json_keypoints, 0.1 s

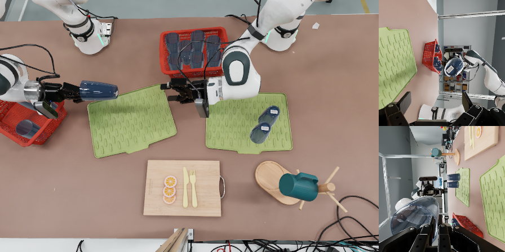R 459 -352 261, 2 99 -10, -2 -10 -99, 9. L 463 -60 272, -3 -98 -18, -1 -18 98, 90. Camera 891 64 1040, -35 -3 -93, 0 100 -3
{"right": {"points": [457.5, -471.0, 273.2, 459.6, -350.1, 275.2, 459.1, -353.1, 246.6]}, "left": {"points": [466.6, 58.3, 293.3, 462.0, -69.5, 325.5, 463.6, -49.7, 217.7]}}

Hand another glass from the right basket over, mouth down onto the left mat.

{"right": {"points": [461.9, -429.4, 261.0, 460.0, -309.7, 274.6, 459.9, -309.2, 254.2]}, "left": {"points": [466.1, 21.4, 293.8, 466.5, -100.4, 344.4, 466.9, -96.6, 234.9]}}
